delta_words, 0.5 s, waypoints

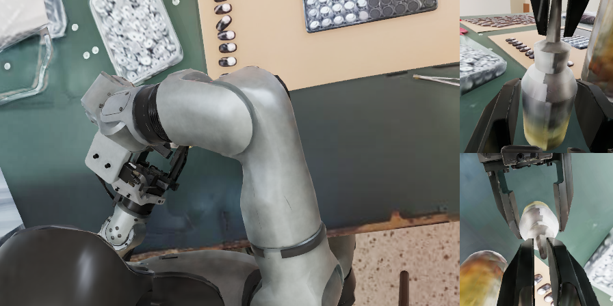R -286 657 41, -11 98 -14, -79 0 61, 9. L -287 710 39, 47 4 88, 88 -1 -47, 42. Camera 767, -27 96 1, 96 27 0

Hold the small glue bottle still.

R right 1 down 1 near 2 tipnear 1 cw 18 close 9 L right 3 up 1 near 3 ccw 18 close 42
